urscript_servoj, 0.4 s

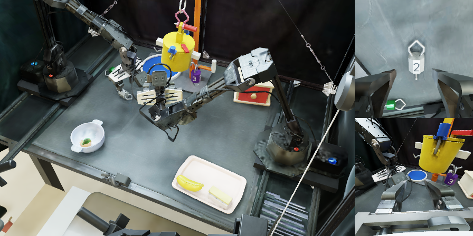R joints 25 26 12 -89 84 130, 10 18 191, 87 48 -8, 48 -88 -1, 50. L joints 8 4 32 6 62 22, 61 195 68, 6 17 -98, -95 31 -1, 56. Camera -772 -386 948, 62 26 -74, 39 -92 0
servoj([0.4278, 0.4594, 0.2135, -1.5474, 1.4733, 2.2656]) # right
rq_move(53) # right
servoj([0.1382, 0.0728, 0.5654, 0.0980, 1.0896, 0.3871]) # left
rq_move(28) # left

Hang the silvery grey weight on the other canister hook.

rq_move(49) # right
servoj([0.1443, 0.0892, 0.5740, 0.1038, 1.0819, 0.3937]) # left
rq_move(25) # left
